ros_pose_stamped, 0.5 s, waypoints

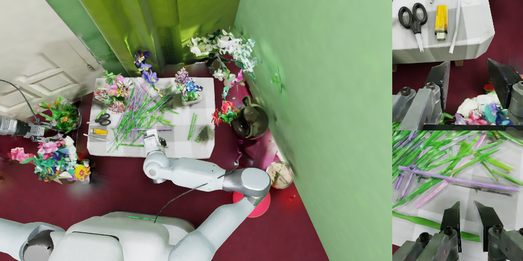R 419 -12 85, 45 19 -87, 37 -93 -1, 16. L 375 399 111, 0 -67 -74, -100 0 0, 39. Camera 267 -216 1441, 15 2 -99, 11 -99 0
right_pose: {position: {x: 0.4188, y: -0.0119, z: 0.0851}, orientation: {x: -0.950, y: -0.182, z: -0.247, w: 0.055}}
right_gripper: {position: 0.0157}
left_pose: {position: {x: 0.3750, y: 0.3992, z: 0.1115}, orientation: {x: 0.659, y: -0.662, z: 0.253, w: 0.252}}
left_gripper: {position: 0.0395}

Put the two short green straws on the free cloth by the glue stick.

right_pose: {position: {x: 0.4738, y: -0.1705, z: 0.0525}, orientation: {x: -0.931, y: 0.055, z: -0.359, w: -0.021}}
right_gripper: {position: 0.0164}
left_pose: {position: {x: 0.3753, y: 0.3991, z: 0.1117}, orientation: {x: 0.659, y: -0.662, z: 0.253, w: 0.252}}
left_gripper: {position: 0.0400}
